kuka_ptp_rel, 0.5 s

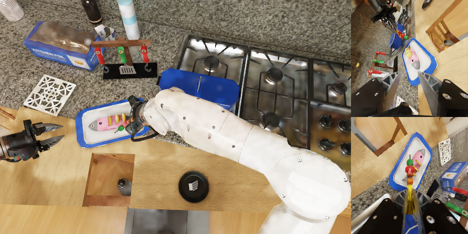R joints 32 -67 -25 -95 34 11 43, 480 91 139, 30 43 -85, 57 64 52, 11. L joints -31 13 33 -86 -24 -52 -55, 411 372 118, 52 -70 -50, -61 11 -79, 39. Camera 174 -56 849, 40 2 -92, 5 -100 0

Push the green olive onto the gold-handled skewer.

R: PTP_REL {A1 5.56, A2 -10.25, A3 -0.09, A4 0.76, A5 -10.26, A6 -2.07, A7 0.02}
R: GRIP(0.0)
L: GRIP(39.2)
